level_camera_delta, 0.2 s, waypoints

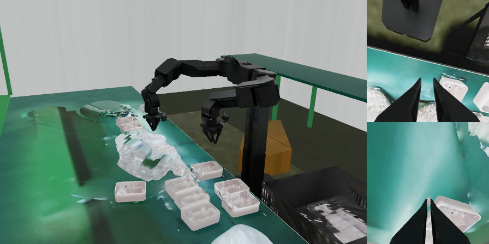R -173 707 1813, 3 100 0, -67 2 -75, 6. L 149 655 1521, 14 99 10, 59 0 -81, 25. Camera 765, 0 34 94, 100 0 0

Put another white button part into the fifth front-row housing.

R461492523499519502494 L500500500500500500501
